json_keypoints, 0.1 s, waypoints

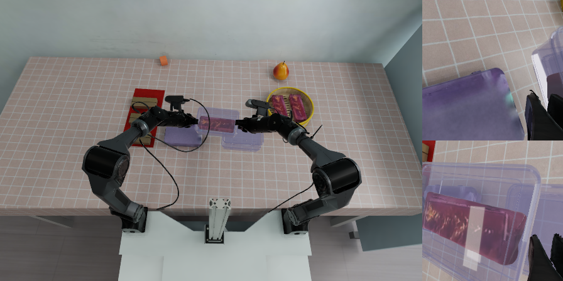R 333 -105 139, 41 46 -79, 11 -88 -46, 14. L 360 94 132, 41 -54 -73, -35 -84 42, 13. Camera -183 18 999, 46 0 -89, 1 -100 1
{"right": {"points": [283.7, -159.9, 233.2, 331.7, -90.0, 146.6, 335.3, -119.8, 131.1]}, "left": {"points": [310.8, 159.0, 219.9, 354.1, 80.4, 138.6, 365.7, 107.8, 124.9]}}

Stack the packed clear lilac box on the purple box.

{"right": {"points": [288.8, -87.0, 245.0, 337.0, -12.9, 162.1, 341.7, -42.5, 145.4]}, "left": {"points": [299.9, 206.2, 226.3, 339.5, 122.1, 148.6, 351.8, 149.2, 132.8]}}
